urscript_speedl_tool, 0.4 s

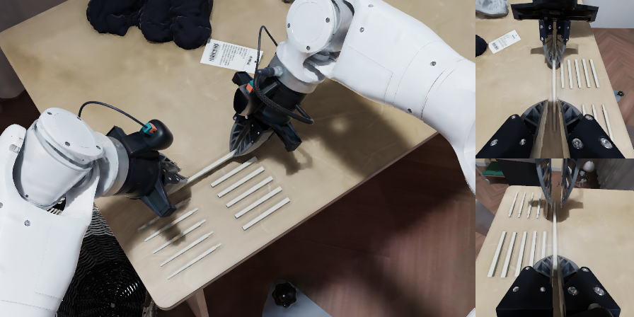R 2 794 425, -47 82 -33, -57 0 82, 6. L -93 766 363, 48 82 32, 56 0 -83, 18. Camera 820, 0 89 46, 100 0 0

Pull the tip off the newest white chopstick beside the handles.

speedl(in_tool([-0.002, -0.001, -0.003, -0.01, 0.00, 0.01]), a=5) # right
rq_move(255) # right
speedl(in_tool([-0.014, 0.002, 0.042, 0.00, 0.00, 0.00]), a=5) # left
rq_move(203) # left
